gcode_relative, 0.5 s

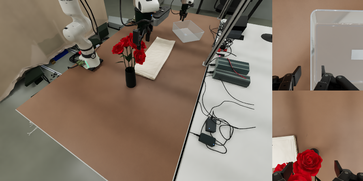R 583 -603 435, 3 -2 -100, -5 -100 2, 88. L 542 583 120, 5 -5 -100, 71 -70 7, 47. Camera 821 -1088 779, -30 50 -81, 87 49 -2

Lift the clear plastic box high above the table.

T1 G91 G1 X0.0 Y0.0 Z0.0 A0.0 B0.0 C0.0 S88.5
T2 G91 G1 X1.1 Y-0.8 Z-26.9 A0.0 B-0.1 C-0.2 S25.7
